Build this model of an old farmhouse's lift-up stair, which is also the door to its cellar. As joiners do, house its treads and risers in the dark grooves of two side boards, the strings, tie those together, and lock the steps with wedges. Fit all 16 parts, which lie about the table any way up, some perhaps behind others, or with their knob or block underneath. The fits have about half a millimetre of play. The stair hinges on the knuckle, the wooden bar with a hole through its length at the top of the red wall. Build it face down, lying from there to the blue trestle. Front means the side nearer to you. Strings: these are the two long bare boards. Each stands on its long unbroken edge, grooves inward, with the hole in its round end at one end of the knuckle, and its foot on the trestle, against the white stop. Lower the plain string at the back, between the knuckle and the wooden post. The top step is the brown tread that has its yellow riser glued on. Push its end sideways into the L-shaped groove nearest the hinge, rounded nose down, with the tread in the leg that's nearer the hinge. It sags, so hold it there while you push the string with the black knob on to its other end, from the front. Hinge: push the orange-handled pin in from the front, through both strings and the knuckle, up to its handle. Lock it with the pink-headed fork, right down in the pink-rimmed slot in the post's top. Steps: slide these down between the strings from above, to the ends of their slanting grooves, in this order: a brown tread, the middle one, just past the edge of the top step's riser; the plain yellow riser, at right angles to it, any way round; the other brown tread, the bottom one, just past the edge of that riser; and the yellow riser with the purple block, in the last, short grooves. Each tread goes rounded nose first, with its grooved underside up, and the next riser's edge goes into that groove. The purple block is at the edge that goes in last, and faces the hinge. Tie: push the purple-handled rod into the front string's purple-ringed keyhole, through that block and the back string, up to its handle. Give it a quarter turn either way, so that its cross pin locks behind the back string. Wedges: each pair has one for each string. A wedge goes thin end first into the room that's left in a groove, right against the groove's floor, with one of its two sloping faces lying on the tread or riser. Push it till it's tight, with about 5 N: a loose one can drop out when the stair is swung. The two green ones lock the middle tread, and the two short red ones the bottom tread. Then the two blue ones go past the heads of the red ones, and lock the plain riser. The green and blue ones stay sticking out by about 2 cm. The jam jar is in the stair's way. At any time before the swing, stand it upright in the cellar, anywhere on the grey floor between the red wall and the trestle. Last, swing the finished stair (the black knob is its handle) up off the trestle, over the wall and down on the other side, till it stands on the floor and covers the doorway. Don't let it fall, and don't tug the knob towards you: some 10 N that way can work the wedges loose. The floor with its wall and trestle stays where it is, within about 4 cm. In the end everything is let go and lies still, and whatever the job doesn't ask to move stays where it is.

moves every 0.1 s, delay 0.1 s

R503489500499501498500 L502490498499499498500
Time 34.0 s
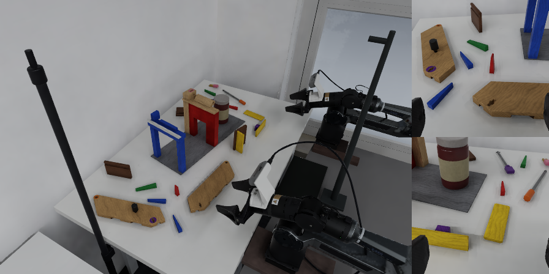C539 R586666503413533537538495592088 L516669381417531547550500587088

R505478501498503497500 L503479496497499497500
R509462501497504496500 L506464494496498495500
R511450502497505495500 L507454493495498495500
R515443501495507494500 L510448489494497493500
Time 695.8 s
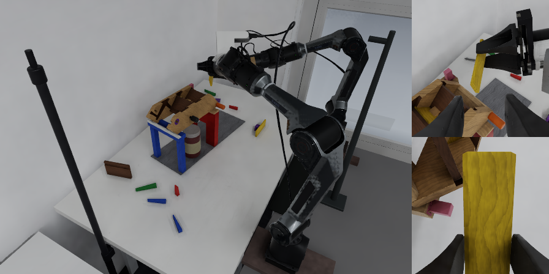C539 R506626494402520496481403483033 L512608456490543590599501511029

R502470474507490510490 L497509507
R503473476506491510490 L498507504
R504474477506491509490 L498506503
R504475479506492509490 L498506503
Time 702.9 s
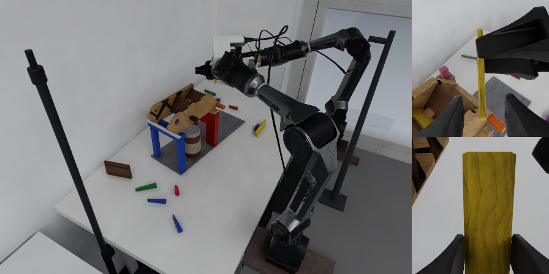C539 R507614480403506478502406466033 L510613461492545589599498510029

R501494499 L498506514
R501495499 L499503511503501501500
R501496499 L500502509
L501500509
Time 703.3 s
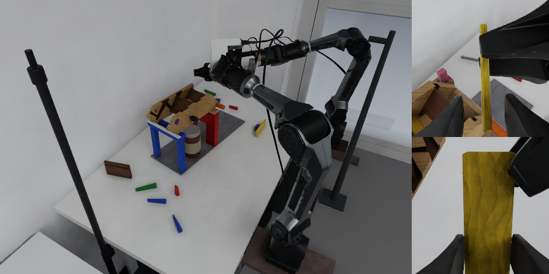C539 R507613480403505478503406467033 L509616465492544589599497510029

L501499507
L502499508
L502497508
L502496507
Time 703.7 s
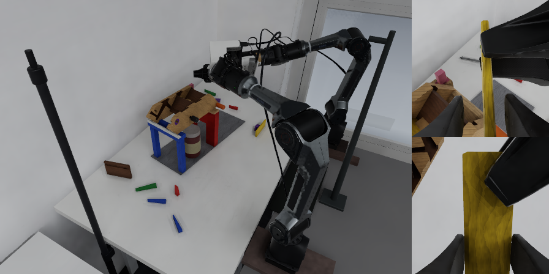C539 R507613479403504477503406467033 L509618467493544589599497510029

L502493505
L502491503
L502490502
L502489501
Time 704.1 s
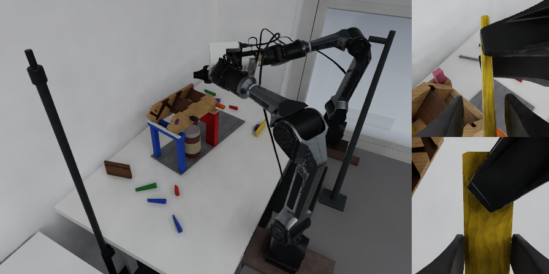C539 R507613479403504477503406467033 L509620468493545589599497510029

L502489501
L502489501
L502489501
L502489501
L502490501
L502493500
L501495500
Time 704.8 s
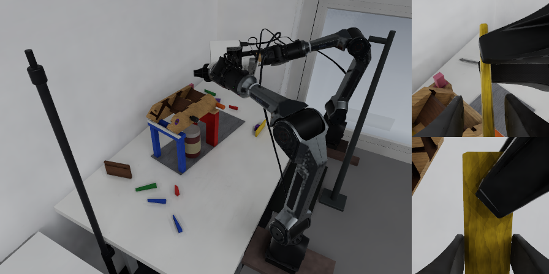C539 R507613479403504477503406467033 L509618469493543590600498509029

L501496499
L501496499
L501497499
L501496499
L501496499
L501497499
L501497499
L501496499
L501497499
L501497499
L501495499
L501493498
L502492498
L502492498500499501500
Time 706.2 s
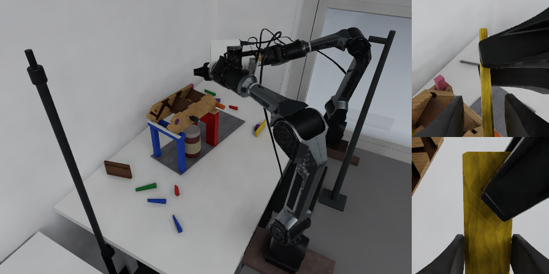C539 R507613479403504477503406467033 L509617469492543590600498509029

L503492497
L503492497
L503493496500500501471
L503494496500500501471
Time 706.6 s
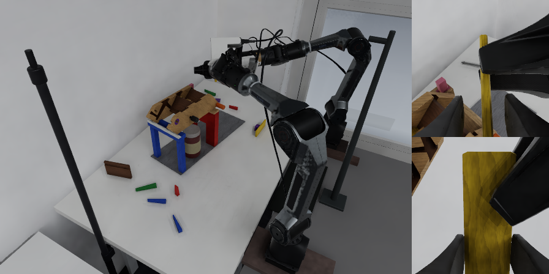C539 R507613479403504477503406467033 L509616469491543590599499510016

L503496496499500501485
L501496496499500501495
L501496497500500501495
L501497497500500501495
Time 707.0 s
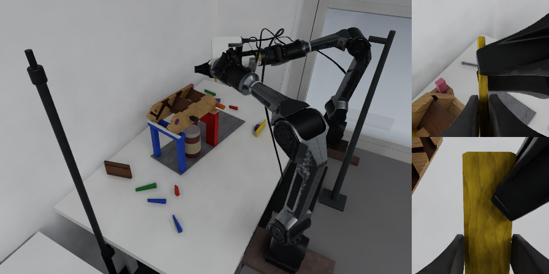C539 R507612479403504477504406467033 L509615469491543590600499510006

L501497497
L501497497
L501497497
L501497497
L501497497
L501497497
L501497497
L501498497
R500502500 L501499498
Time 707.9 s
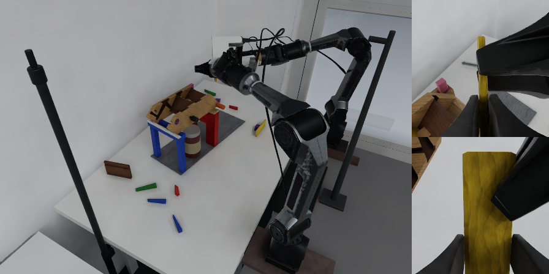C539 R507612479403504477504406467033 L509615469491543590600500510006

R500502500
R500502501
R499502501
R499503501
R500503501500501499514
R499503501500501499513
R499503501500501499511
R499503502 L499503501
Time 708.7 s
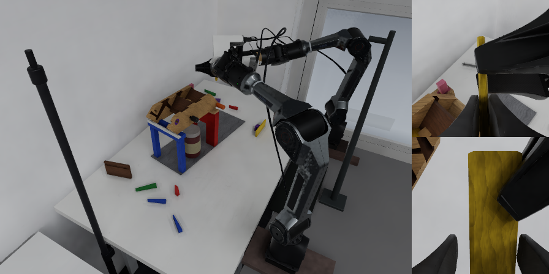C539 R507612479403503477505406467044 L510614468491542590600501510006

R499503502 L498504502
R499503503 L498504501
R504503504 L498503501
R509503505 L498503502
R513504505 L498503502
R514504506 L498503501
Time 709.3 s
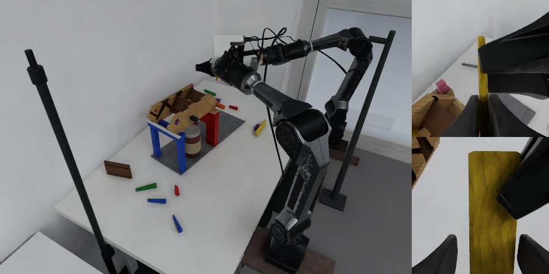C539 R509611479403503477505406467045 L510614468491542590600501510006

R515504507 L498503501
R515504506 L498503502
R514505506 L498503502
R509505505 L498503502
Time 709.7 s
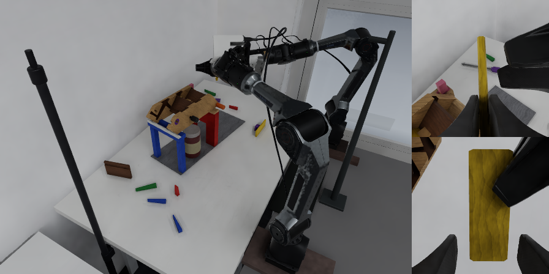C539 R515611480403503477505406467045 L510614468491542590600501510006

R507506505 L498503501
R506507505 L498503501
R507507505 L498503501
R508507506 L498503501
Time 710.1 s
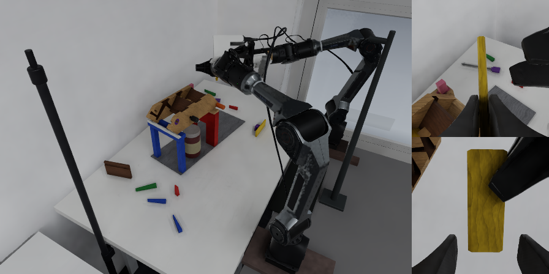C539 R517610480403502477506406466045 L510614468491542590600501510006

R508507506499501497500 L498503502
R504508505499501497500 L498503501
R501508505499501497500 L498503501
R499509505499501497500 L498503501
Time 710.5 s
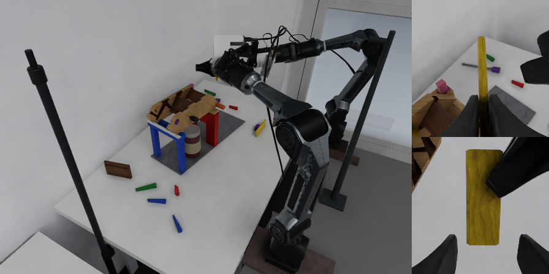C539 R520610480403502477506406466045 L510614468491542590600501510006

R498509505499501497500 L498503502
R498509505499501497500 L499503502
R498508505499501498500 L499503502
R498508505499502498500 L499502501
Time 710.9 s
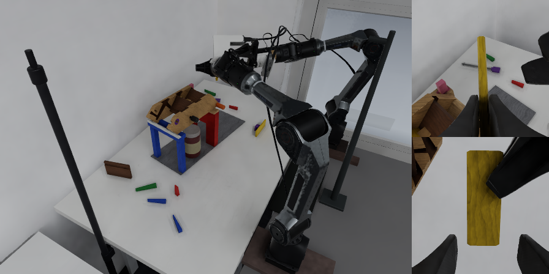C539 R520610480403503476506406466045 L510614468491542590600501510006

R498508505499502498500 L498502501
R498508505499502497500 L498503501
R498508505498502497500 L498503501
R497508505498502497500 L499502502
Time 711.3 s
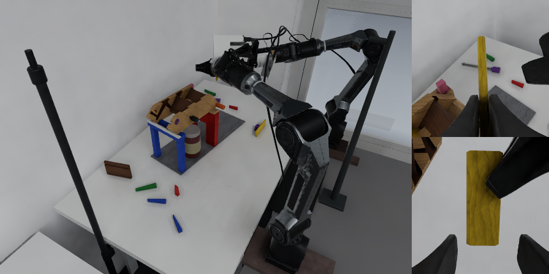C539 R520610480403502476506406466045 L510614468491542590600501510006

R497509505499502497500 L499503502
R497509505499502497500 L499502501
R497509505499502497500 L498502501
R497509505499502497500 L498503501
R497509505499502497500 L499503501
R497508505499502497500 L499503502
R498508505499502498500 L499503502
R498507504 L499502501
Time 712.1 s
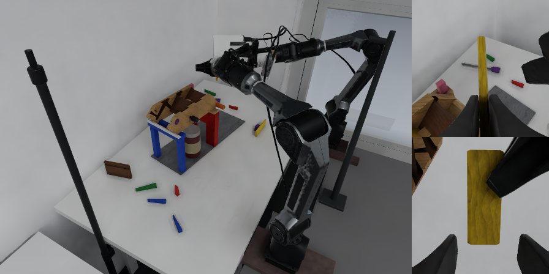C539 R520610481403503476505406466045 L510614468491542590600501510006

R498506503 L498502501
R498504503 L498503501
R498504503 L498502501
R498504503 L499502501
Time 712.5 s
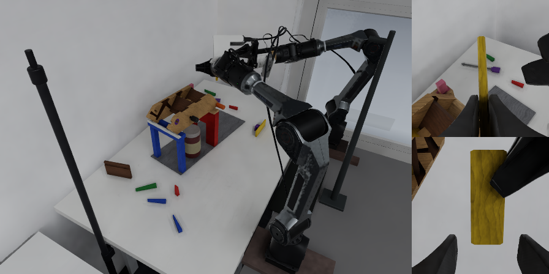C539 R520611481403503477505406467045 L510614468491542590600501510006

R498504503 L499503501
R498504503 L499503502
R498504503 L499503502
R498504503 L498502501
R498504503 L498502501
R498503502 L498503501
R498503502 L499503502
R499502501 L499502501
L499503501
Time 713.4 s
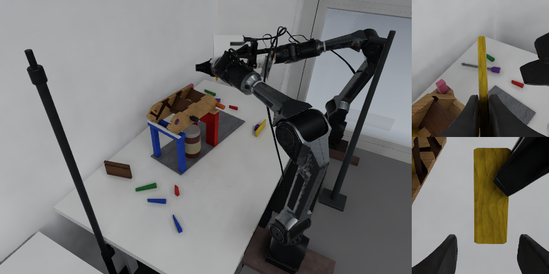C539 R520611481403504478504406467045 L510614468491542590600501510006

L498502501
L498503501
R498499508497503499540 L491505499499497496495
R497498516493507499540 L484508496499494492495
R496498526490511498529 L475512492498490487495
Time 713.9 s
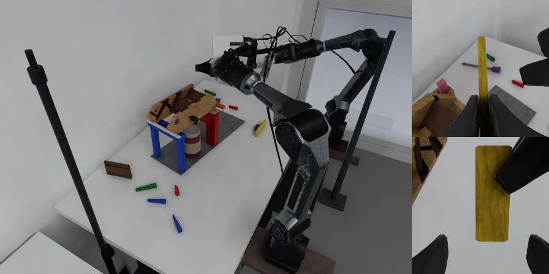C539 R519612483402504479503405468069 L509614467491543590599500511006

R496496532487514498510 L470513489498487485495
R497497535485516498500 L467515487498485483495
R499497536484516498500 L465515485498484482495
R500497535483515498500 L465516483499484482495
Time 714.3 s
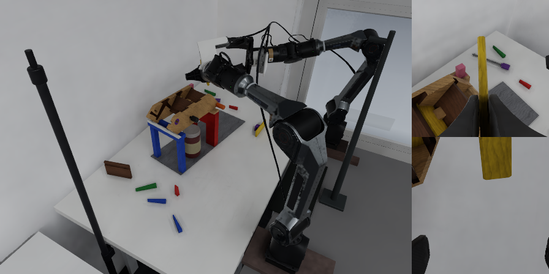C539 R519613494400507497493401485088 L499617463484546587595482527006

R502497534484515499500 L465517482499484482495
R503499530483514499500 L466516481499484482495
R504500528483513498500 L467517480499484482495
R505501526484512498500 L468517478500484482495
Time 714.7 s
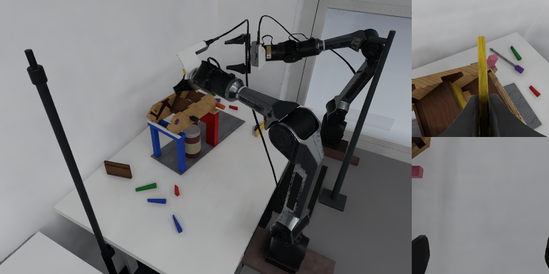C539 R520617506402514514487401507088 L489622457477550583583465544006

R506501523483511498500 L468515477500484483495
R506503520483511499500 L470515477500484483495
R507504517482510499500 L471516477500484483495
R508505515482510499500 L475515479501485485495
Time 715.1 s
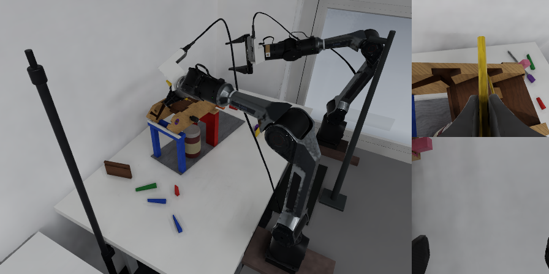C539 R522621513406523524483405527088 L480625451472554580568452556006

R508506515482510498500 L478513481501487487495
R507504511482508499500 L489513490500491491495
R507503507481507500500 L497516498500495495495
R506502502481505500500 L501513501499498497495
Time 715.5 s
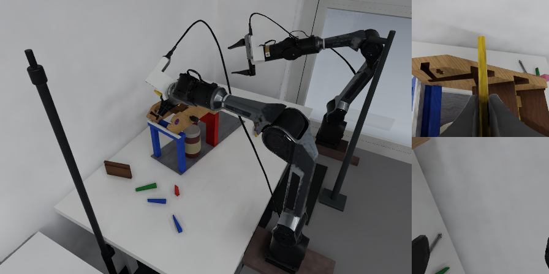C539 R526629517412537530484417554088 L474628446468557576551443564006

R505502499481504500500 L501508502
R505501496481502500500 L501502502
R504500495481503501500 L501501502
R504499492482502501500 L501501502
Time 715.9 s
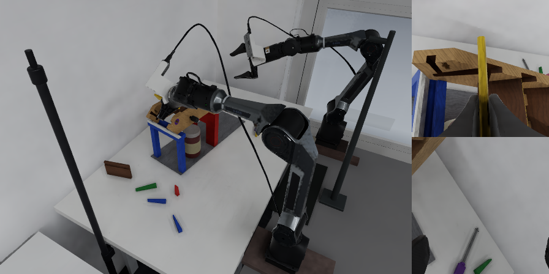C539 R529634515416549523483436575088 L474630446468557575551443565006

R504499490481503501500 L501501502
R503498488480502501500 L501501502
R503496486480501501500 L501501502
R502493483479500502500 L501501502
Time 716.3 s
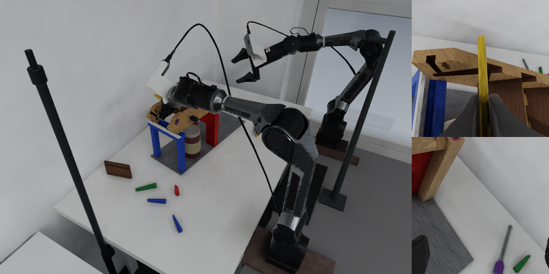C539 R530636510418555512484457589088 L474630446468557575551443565006

R502492480479500502500
R501489477479498503500
R501487475478497503500
R501482473478496504500
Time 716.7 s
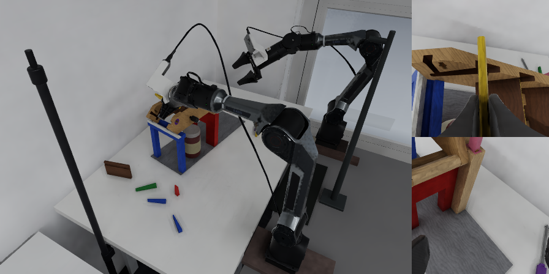C539 R530636504417556500484478596088 L475630447468557576551443564006

R501479472478495505500
R501476470478494506500
R501474470479493506500
R501478477485494505500
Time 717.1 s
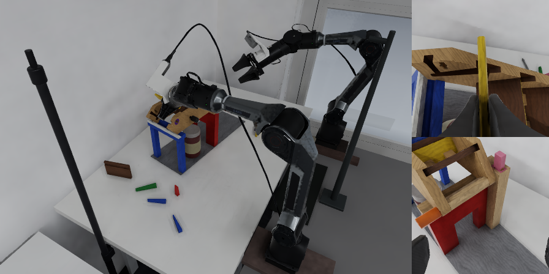C539 R530631496415550482482505598088 L475630447468557575551443565006

R502478479487494505500
R503479480488494504500
R503479480489494505500
R503481481490494504500
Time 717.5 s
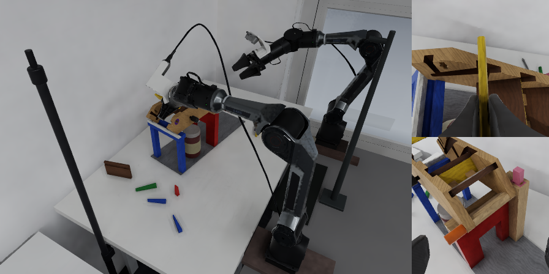C539 R530627493414545475480515597088 L475630447468557575551443565006

R503482483492494504500
R504484484493494504500
R504484484493494504500
R504484484493494504500
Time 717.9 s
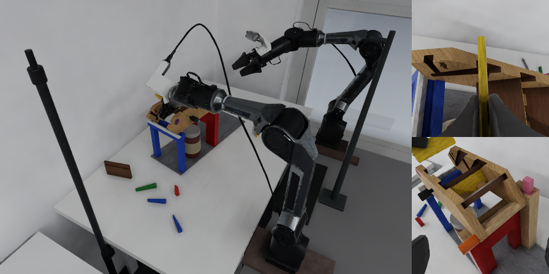C539 R529623490413539471478522595088 L475630447468557575551443565006

R504484483493494503500
R505486485495494503500
R505488487496494502500
R505490488497495502500
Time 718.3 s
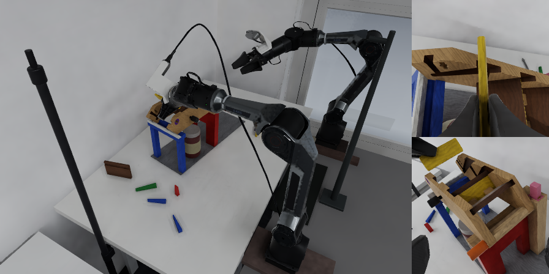C539 R529621489413537468476525594088 L475630447468557575551443565006

R504490488497495502500
R504491488498495502500
R504491489498495502500
R504492489498495502500
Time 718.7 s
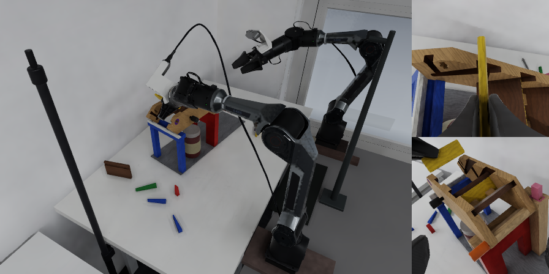C539 R529621489413536468476526594088 L475630447468557575551443565006

R504492489498495502500
R504492488498495502500
R504492489498495501500
R505493489498495501500
R505492489498495501500
R505493489498495501500
R504493489498496501500
R504493489498496501500
R504493489498495501500 L501502501
R504493488498495501500 L502504502
R504493489498495501500 L502505503
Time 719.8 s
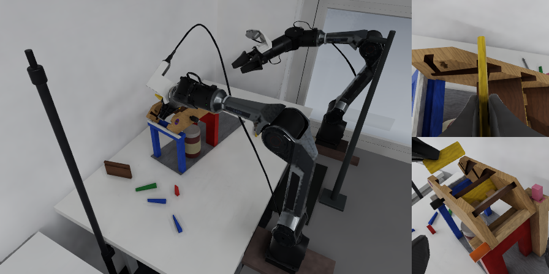C539 R529621489412536468476526594088 L475631447468558575551443565006

R504493489498495501500 L502505503
R504493489498495501500 L501502503
R504493489498495501500 L501500502
R504493489498495501500 L501498501
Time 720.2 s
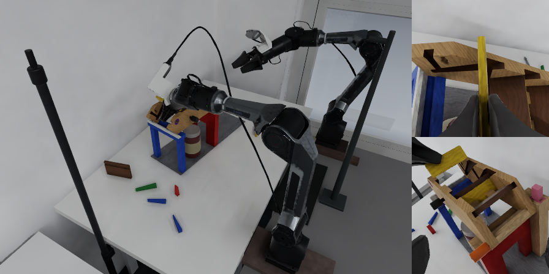C539 R529621489413536467476526593088 L475632448468558575550443565006

R504494491498496501500
R503495494
R502496497
R501497498
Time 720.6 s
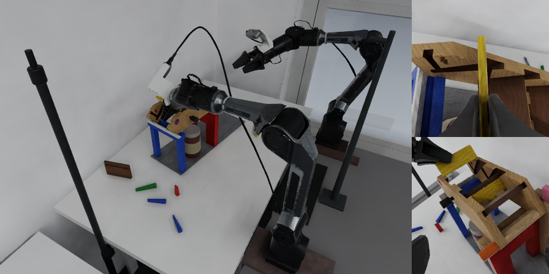C539 R530620487414535464472527592088 L475632448468558575550443565006

R500498498
R500498499
R500498499
R500498499
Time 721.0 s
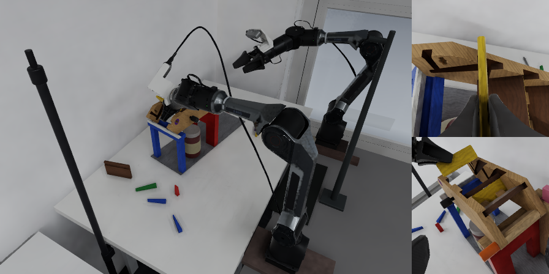C539 R530619487414535464472527592088 L475632448468558575550443565006

R500498499
R500498499
R500498499
hold
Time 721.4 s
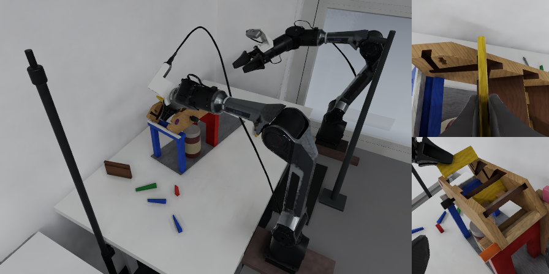C539 R530619487414535463472527592088 L475632448468558575550443565006

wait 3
L501503502
L503505504500501500495
L504507505
L505508506
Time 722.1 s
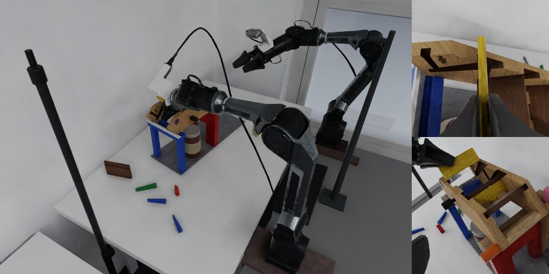C539 R530619487414535463472528592088 L476633448469558575551443565006

L504509506
L504509506
L503506504
L503506504
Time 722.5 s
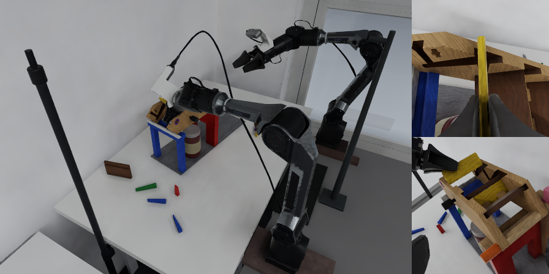C539 R530619486414534463472528592088 L477636450469558576551443564006

L503507504
L503507504
L503507504
L503507504
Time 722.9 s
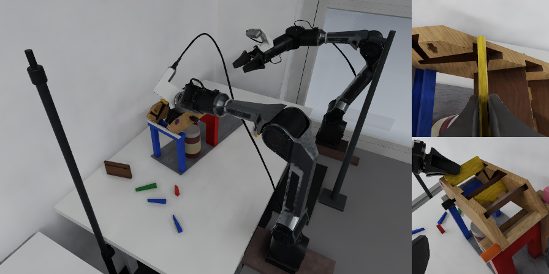C539 R530619486414534463472528592088 L478637451469557576551443564006

L502507504
L501505502
L501504501
L500504501
